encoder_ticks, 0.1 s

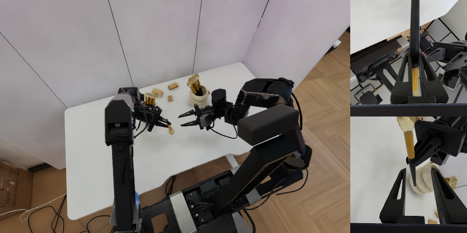R joints 34 130 -37 -74 43 -59, 315 14 168, 20 95 -22, 70 1 71, 36. L joints -18 145 -110 65 -55 -28, 338 76 138, -36 -74 -57, 40 -67 63, 12. Camera -44 193 802, 51 -21 -83, -37 -93 0
2432,3532,1622,1201,2538,1381,36,1840,3697,793,2791,1422,1727,12

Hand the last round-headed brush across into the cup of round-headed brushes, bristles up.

2446,3532,1610,1212,2543,1363,36,1833,3707,786,2788,1400,1710,0
